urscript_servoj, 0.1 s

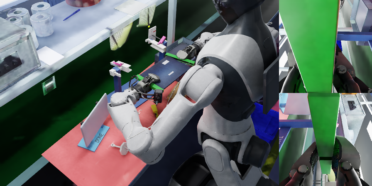R joints -69 -27 54 -107 -123 10 -56, 315 -95 286, 3 100 1, 0 -1 100, 18. L joints 72 -32 -57 -101 124 15 65, 305 113 286, -4 -100 4, 0 -4 -100, 9. Camera -311 890 1140, 49 -52 -69, -73 -69 0
servoj([-1.2100, -0.4635, 0.9371, -1.8756, -2.1504, 0.1791, -0.9728]) # right
rq_move(216) # right
servoj([1.2594, -0.5667, -0.9937, -1.7690, 2.1585, 0.2670, 1.1402]) # left
rq_move(237) # left

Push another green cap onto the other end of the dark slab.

servoj([-1.2286, -0.4493, 0.9360, -1.8956, -2.1502, 0.1916, -0.9628]) # right
rq_move(246) # right
servoj([1.2597, -0.5678, -0.9941, -1.7688, 2.1584, 0.2681, 1.1412]) # left
rq_move(255) # left
